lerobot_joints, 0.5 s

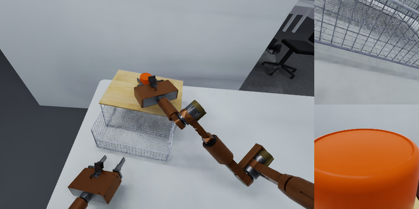R joints 161 -79 -115 -97 -13 54 39, 830 -94 263, 96 27 -11, 27 -96 -1, 57. L joints 67 96 -48 -99 59 32 -81, 562 64 67, 82 -50 -26, -38 -83 41, 84. Base. Head -12 48. Camera 295 -9 681, 66 -19 -73, -18 -98 10
{"right_j1.pos": 160.9, "right_j2.pos": -78.9, "right_j3.pos": -114.9, "right_j4.pos": -97.1, "right_j5.pos": -12.9, "right_j6.pos": 54.3, "right_j7.pos": 38.7, "right_grip.pos": 68, "left_j1.pos": 67.2, "left_j2.pos": 95.9, "left_j3.pos": -48.3, "left_j4.pos": -98.9, "left_j5.pos": 59.3, "left_j6.pos": 31.8, "left_j7.pos": -80.7, "left_grip.pos": 100, "forward.pos": 0.0, "left.pos": 0.0, "turn_left.pos": 0.0, "pan.pos": -12.0, "tilt.pos": 47.8}

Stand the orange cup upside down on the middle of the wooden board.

{"right_j1.pos": 157.1, "right_j2.pos": -82.3, "right_j3.pos": -110.0, "right_j4.pos": -95.7, "right_j5.pos": -14.5, "right_j6.pos": 49.3, "right_j7.pos": 34.1, "right_grip.pos": 54, "left_j1.pos": 66.8, "left_j2.pos": 95.4, "left_j3.pos": -47.5, "left_j4.pos": -99.0, "left_j5.pos": 59.5, "left_j6.pos": 32.6, "left_j7.pos": -81.8, "left_grip.pos": 100, "forward.pos": 0.0, "left.pos": 0.0, "turn_left.pos": 0.0, "pan.pos": -11.9, "tilt.pos": 47.8}
